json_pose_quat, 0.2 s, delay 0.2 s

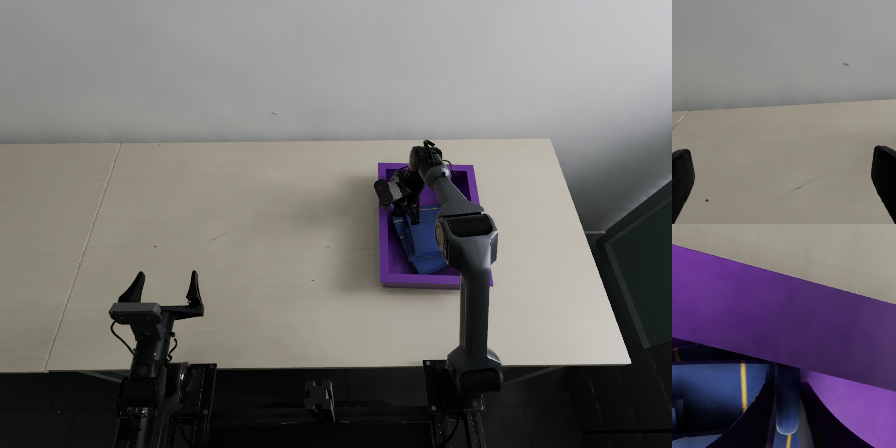R 458 -214 33, -3 14 -99, 98 21 0, 12. L 186 310 223, 99 4 -10, 3 -100 -6, 100. Camera -102 -39 968, 49 0 -87, 0 -100 -1
{"right": {"position": [0.458, -0.214, 0.033], "rotation": [0.057, -0.629, -0.774, -0.045], "gripper": 0.012}, "left": {"position": [0.186, 0.310, 0.223], "rotation": [0.034, -0.740, 0.008, -0.671], "gripper": 0.100}}

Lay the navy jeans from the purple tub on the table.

{"right": {"position": [0.469, -0.212, 0.105], "rotation": [0.024, -0.605, -0.786, -0.120], "gripper": 0.000}}
